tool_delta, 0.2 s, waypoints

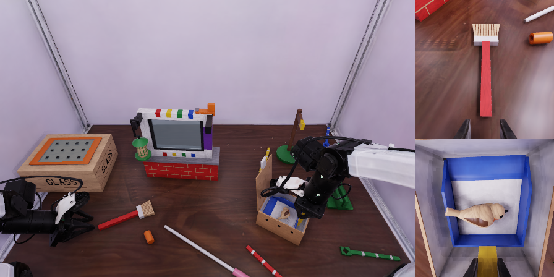R 257 587 380, -9 99 9, 53 -3 85, 20. L -352 621 371, 70 63 34, 44 0 -90, 30. Camera 663, -1 64 77, 100 1 0

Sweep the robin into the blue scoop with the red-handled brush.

R499500512501494501480 L500500500500500500501
